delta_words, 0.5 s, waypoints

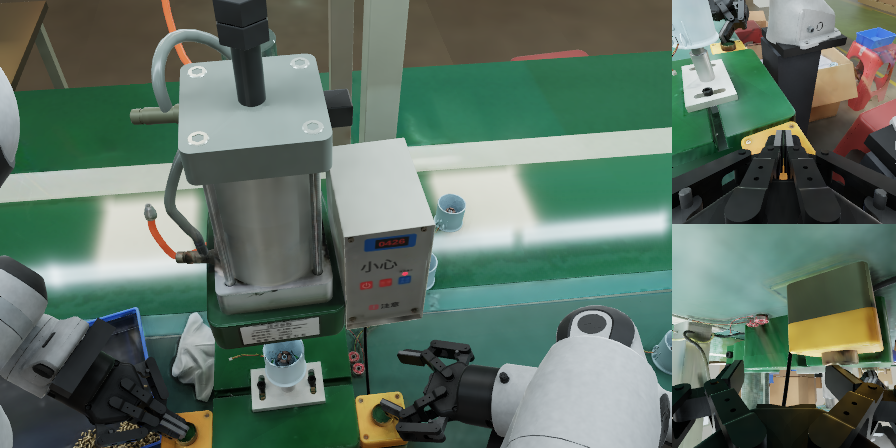R 82 770 393, -81 44 38, -43 -1 -90, 74. L -213 759 324, 81 52 -27, -32 -1 -95, 1. Camera 844, 0 75 67, 100 0 0

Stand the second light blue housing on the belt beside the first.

R left 32 up 67 near 14 tipaway 1 ccw 5 tipleft 4 close 1 L right 2 up 40 away 3 tipaway 1 open 28
